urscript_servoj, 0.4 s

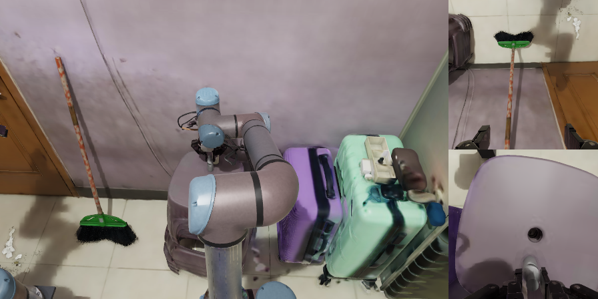R joints 99 -75 99 -113 -90 10, 540 -175 669, 0 0 -100, 1 100 0, 24. L joints 71 -127 111 -103 -81 -14, 375 454 953, 52 -2 -85, 2 100 0, 88. Camera -296 -270 1717, 64 3 -77, 5 -100 0
servoj([1.7314, -1.3086, 1.7192, -1.9742, -1.5635, 0.1801]) # right
rq_move(186) # right
servoj([1.2405, -2.2244, 1.9350, -1.8049, -1.4182, -0.2527]) # left
rq_move(0) # left

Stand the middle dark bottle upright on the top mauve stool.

servoj([1.7316, -1.3076, 1.7216, -1.9758, -1.5630, 0.1801]) # right
rq_move(244) # right
